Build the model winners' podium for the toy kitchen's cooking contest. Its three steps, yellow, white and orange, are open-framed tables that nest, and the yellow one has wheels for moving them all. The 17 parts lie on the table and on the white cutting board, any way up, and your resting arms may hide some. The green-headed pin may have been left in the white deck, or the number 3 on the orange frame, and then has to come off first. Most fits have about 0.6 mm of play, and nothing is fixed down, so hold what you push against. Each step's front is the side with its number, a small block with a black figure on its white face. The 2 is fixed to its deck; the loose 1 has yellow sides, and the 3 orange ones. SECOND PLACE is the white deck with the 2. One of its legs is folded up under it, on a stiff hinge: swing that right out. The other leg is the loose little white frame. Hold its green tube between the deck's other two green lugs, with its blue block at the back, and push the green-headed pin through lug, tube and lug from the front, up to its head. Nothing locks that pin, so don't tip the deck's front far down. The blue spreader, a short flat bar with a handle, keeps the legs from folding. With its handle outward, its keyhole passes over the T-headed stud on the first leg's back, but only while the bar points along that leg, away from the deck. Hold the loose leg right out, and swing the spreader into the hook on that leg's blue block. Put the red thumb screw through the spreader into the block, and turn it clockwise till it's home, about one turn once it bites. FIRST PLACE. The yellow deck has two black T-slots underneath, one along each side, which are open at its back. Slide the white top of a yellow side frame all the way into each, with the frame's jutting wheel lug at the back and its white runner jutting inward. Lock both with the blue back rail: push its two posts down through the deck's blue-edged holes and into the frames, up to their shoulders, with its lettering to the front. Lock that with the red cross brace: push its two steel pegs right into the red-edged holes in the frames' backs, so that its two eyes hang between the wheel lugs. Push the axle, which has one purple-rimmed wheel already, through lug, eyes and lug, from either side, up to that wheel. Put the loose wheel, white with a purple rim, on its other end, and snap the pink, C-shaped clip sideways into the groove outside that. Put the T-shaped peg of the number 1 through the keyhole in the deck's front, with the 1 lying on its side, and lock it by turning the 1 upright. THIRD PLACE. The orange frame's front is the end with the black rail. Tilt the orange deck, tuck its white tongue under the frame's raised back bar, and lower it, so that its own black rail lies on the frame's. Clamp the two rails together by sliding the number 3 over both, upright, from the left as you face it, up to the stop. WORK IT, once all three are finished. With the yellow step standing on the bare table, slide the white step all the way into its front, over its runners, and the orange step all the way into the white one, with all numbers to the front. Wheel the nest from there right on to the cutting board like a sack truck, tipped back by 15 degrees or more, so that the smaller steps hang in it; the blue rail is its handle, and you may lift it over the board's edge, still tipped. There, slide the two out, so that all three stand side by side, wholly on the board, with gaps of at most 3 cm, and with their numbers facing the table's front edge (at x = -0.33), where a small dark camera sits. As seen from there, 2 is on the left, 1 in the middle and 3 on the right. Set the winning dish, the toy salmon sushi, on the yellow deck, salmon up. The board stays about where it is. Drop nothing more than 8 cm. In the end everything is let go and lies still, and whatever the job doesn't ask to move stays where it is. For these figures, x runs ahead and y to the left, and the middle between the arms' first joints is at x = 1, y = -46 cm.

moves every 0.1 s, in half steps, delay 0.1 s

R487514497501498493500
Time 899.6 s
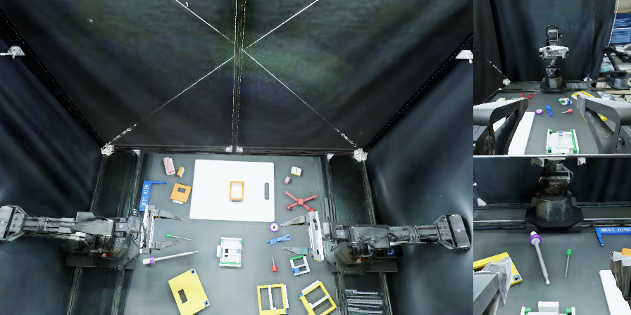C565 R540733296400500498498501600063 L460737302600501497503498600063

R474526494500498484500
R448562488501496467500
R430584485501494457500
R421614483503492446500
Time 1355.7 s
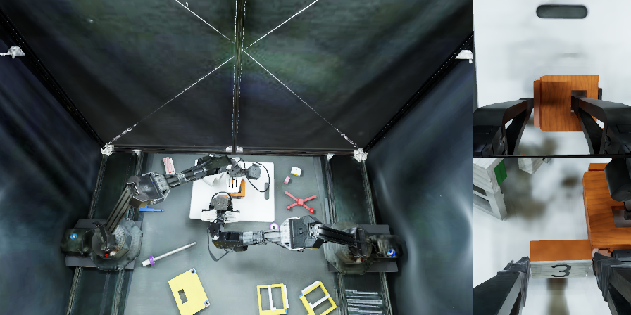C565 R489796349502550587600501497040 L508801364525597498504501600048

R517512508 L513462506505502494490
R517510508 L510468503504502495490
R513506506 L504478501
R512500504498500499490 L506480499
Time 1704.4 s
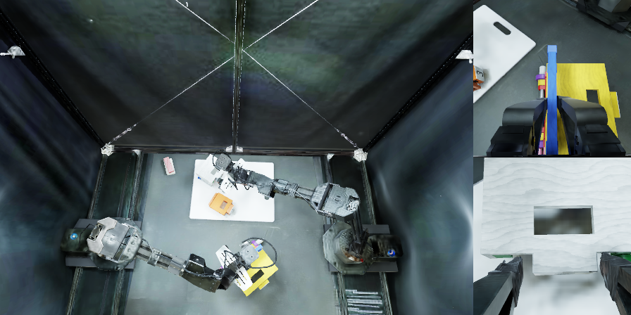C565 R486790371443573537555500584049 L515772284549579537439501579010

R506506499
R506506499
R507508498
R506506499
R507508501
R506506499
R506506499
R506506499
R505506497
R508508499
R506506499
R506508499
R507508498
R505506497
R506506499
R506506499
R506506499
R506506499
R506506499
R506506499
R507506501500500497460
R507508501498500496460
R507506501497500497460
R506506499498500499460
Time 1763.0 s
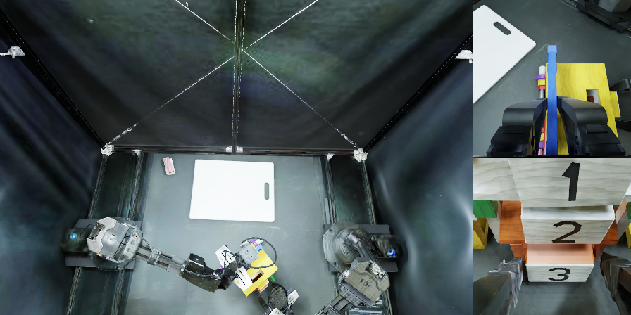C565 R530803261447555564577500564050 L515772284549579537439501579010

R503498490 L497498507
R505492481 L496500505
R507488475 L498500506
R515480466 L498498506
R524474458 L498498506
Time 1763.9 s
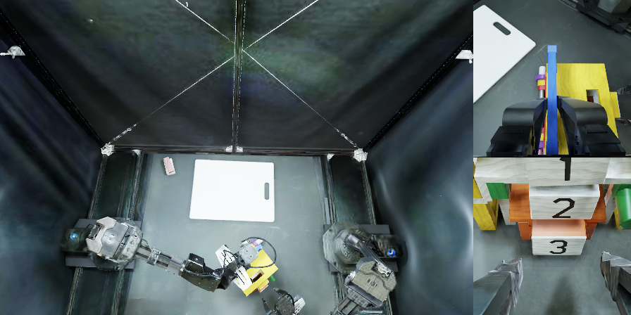C565 R535797255447555564577500564050 L515772284550578537439502579010

R523480465 L486498517486498491491
R516488474 L484498523483498489491
R509494482 L481498523480498486491
R508496483 L480498525480498486491
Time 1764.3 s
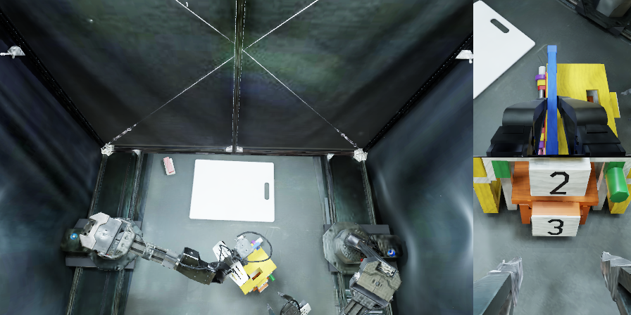C565 R538794252447555565577500564050 L513772287555578531440511579010

R507496482496496499500 L479498526479496485491
R507498482 L479500526479496485491
R507498485 L480500528479496485491
R505500484 L480502528479496485491
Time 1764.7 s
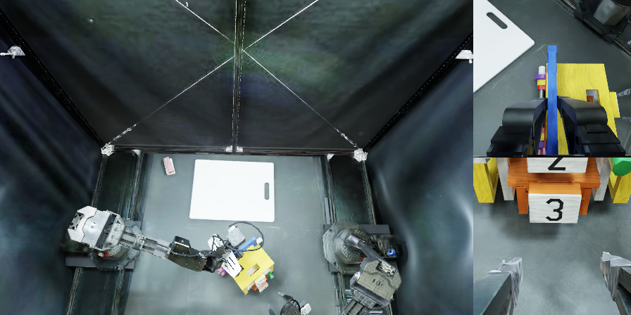C565 R538794251447555564577500563050 L510772290561576522441525577010

R505500484 L483504525480498486491
R505500484 L484502523482498488492
R505500484 L486504517485498490491
R505498484 L489504514489496494491
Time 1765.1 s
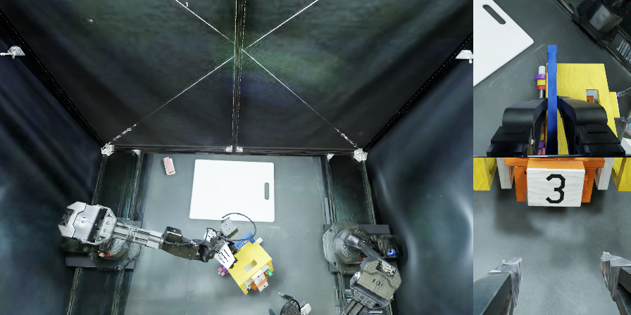C565 R538794251447556564577500564050 L507773294567572514444538574010

R505498484 L492502509494496498492
R505500484 L495502506
R506504489 L499498502
R505506494500496500500 L500500503500500500492
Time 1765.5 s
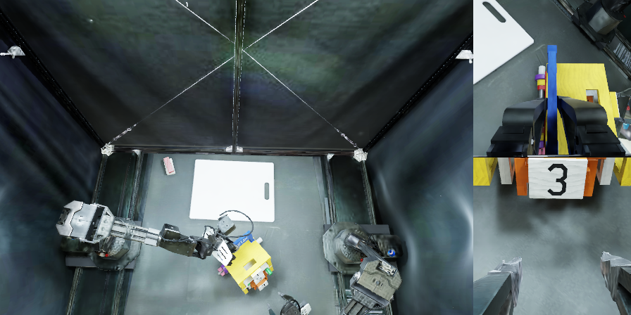C565 R538794251447556564577500564050 L507773295569571512444541572010

R508506493
R508506493
R507506495
R507506495
R507506495
R508506493
R508504493
R508504493
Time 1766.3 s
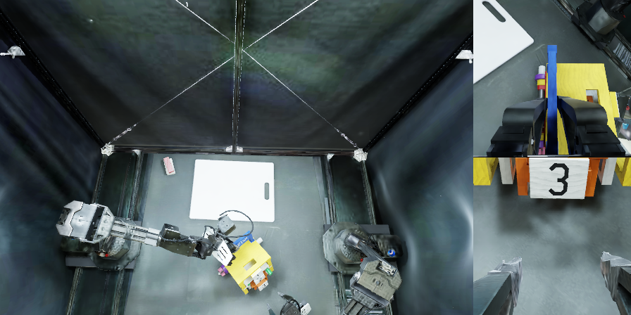C565 R538794251447556564577500564050 L507773295569572512444541572010

R508504493
R507506495
R505506494
R507504495
R505504497
R504504498
R504504495
R504504495
R504504495
hold
R501504498
R501504498
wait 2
L496500505500502500492
L492500509497504500492
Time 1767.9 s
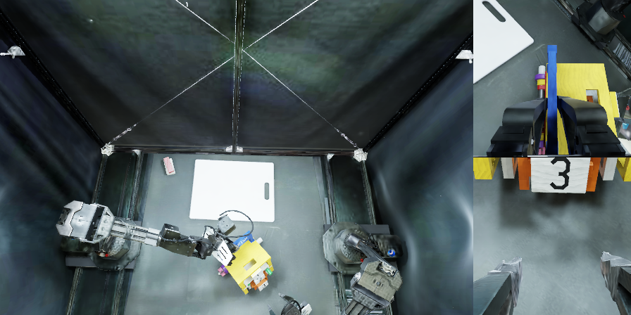C565 R538794250446556563576500565050 L507773295569572512445541572010

L493498518496510499492
L491500521496514499492
L491500524497516497492
L493498525496518499492
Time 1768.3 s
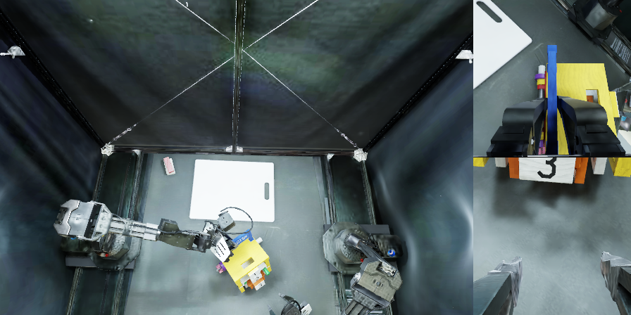C565 R538795250446556563576499565050 L505773297570572506451542576010

L493498528497518500492
L493500528496518499492
L500500528496518499491
L507498529496518499492
